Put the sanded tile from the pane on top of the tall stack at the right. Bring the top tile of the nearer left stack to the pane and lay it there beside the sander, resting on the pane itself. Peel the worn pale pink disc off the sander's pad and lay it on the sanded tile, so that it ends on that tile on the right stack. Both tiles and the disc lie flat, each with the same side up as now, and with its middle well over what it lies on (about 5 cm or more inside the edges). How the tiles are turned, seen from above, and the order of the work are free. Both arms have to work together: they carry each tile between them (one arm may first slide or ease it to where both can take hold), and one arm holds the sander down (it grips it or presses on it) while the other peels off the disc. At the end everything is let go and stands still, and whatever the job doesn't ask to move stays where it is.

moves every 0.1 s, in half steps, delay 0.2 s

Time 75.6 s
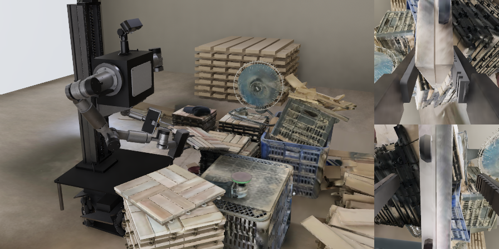C520 R506721770551525582535406507070e407675677 L476714806594535503465593492023e384635848

R504500505
R502500504
R502500504
R504502505
R504502505
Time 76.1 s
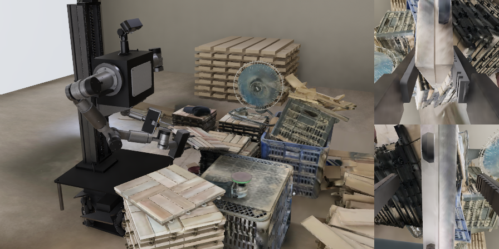C520 R506722770551526582535407508070e408675677 L476714806594535503465593492023e384635848

R504500505
R502500504e506504492
R502500504e507504490
R502502504
R503500502
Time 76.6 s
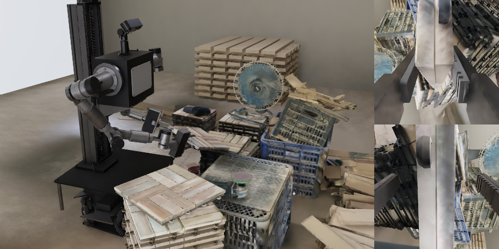C520 R507722772551525582534406507070e410674677 L476714806594535503465593492023e384635848

hold
hold
hold
hold
R500500500500502500460
R500502500500502500460
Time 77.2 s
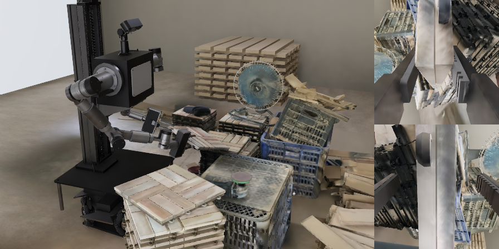C520 R507722772551525582535406507070e411675676 L476714806594535503465593492023e384635848

R500500500500500500460
R500500500500500500460
R500500500500500500467
R500500500500500500478
R500500500500500500478
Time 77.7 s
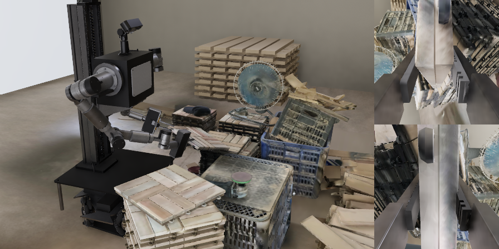C520 R508723772552526582535406507023e410675676 L476714806594535503465593492023e385635848

R500500500500500500478
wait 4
R501488496499500497490 L501496496499500494490
R500476493498500492490 L498490492498500489490
R501474491498502489490 L500486493499502487490
R501472491498502489490 L502486494499502487490
R500472493498500489490 L500486493498500489490
